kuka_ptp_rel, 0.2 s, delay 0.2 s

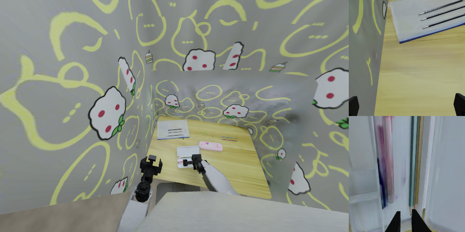R joints 20 -21 29 108 77 -30 58, 326 -117 58, 34 0 -94, 94 4 34, 10. L joints -47 11 -6 -126 -4 26 -3, 309 194 193, 80 -6 -59, -18 -97 -15, 89. Torso joints -135. Base. Camera 160 62 910, 58 -2 -82, -2 -100 1

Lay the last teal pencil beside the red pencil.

R: PTP_REL {A1 -1.02, A2 0.75, A3 0.14, A4 -1.23, A5 -0.10, A6 0.26, A7 -0.55}
R: GRIP(9.8)
